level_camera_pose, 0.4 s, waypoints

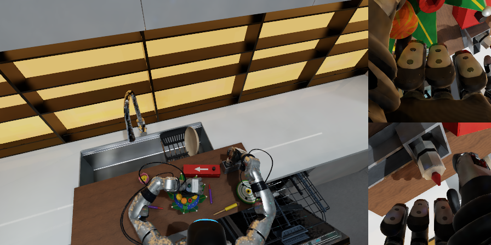R 229 906 485, -59 81 -4, -8 -11 -99, 37, tips 11 -82 146, 9 -130 144, 12 -90 92, 28 -90 92, 44 -95 87. L 42 905 318, 1 96 27, 100 0 -6, 26, tips -7 94 135, -9 132 134, 0 97 84, 14 99 85, 28 102 82. Camera 1038, -1 78 63, 100 1 0
R557726371441581496492489401037t500500500i500500500m500500500r500500500l500500500 L510726329501596527600500494026t500500500i500500500m500500500r500500500l500500500

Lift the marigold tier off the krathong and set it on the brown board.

R557726371441581496492489401040 L499704337505585553595479524013
